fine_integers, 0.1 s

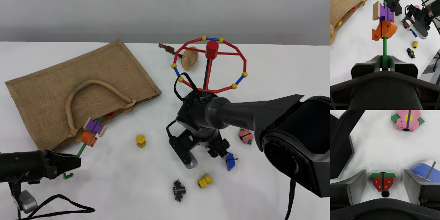R 342 -102 17, 19 -29 -94, -83 -55 0, 60. L 237 235 107, 34 -75 -57, -46 -66 59, 17. Camera 4 1 698, 54 4 -84, 3 -100 -2
34194,-10212,1723,25894,-13890,4616,6019,23740,23476,10681,22282,-3797,6590,1747

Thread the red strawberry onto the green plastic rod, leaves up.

34467,-9829,1677,26019,-14062,4672,5960,23740,23469,10687,22281,-3812,6594,60
